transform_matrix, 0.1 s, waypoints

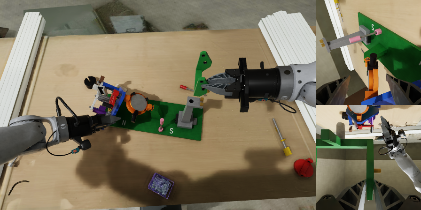R 359 -120 357, 20 94 -26, -98 21 1, 8. L 367 149 150, 32 -84 -43, 12 49 -86, 49. Camera 101 15 757, 46 -2 -89, -5 -100 0
right matrix: -0.062 -0.978 0.200 0.359 -0.255 0.209 0.944 -0.120 -0.965 0.007 -0.263 0.357; gripper: 0.008
left matrix: -0.940 0.121 0.320 0.367 -0.225 0.488 -0.843 0.149 -0.258 -0.864 -0.431 0.150; gripper: 0.049

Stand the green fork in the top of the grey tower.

right matrix: -0.064 -0.977 0.201 0.359 -0.255 0.211 0.944 -0.119 -0.965 0.009 -0.263 0.358; gripper: 0.000
left matrix: -0.942 0.118 0.314 0.367 -0.221 0.487 -0.845 0.149 -0.252 -0.865 -0.433 0.150; gripper: 0.050
